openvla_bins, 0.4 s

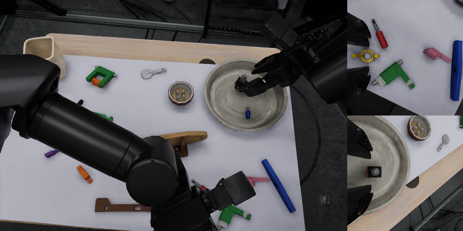R 210 -100 779, -41 10 91, 57 -75 34, 52. L 70 233 686, 23 29 93, 43 82 -37, 39. Camera 759, 0 -41 -91

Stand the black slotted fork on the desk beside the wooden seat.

124 131 139 129 130 129 130 128 128 128 128 128 128 123
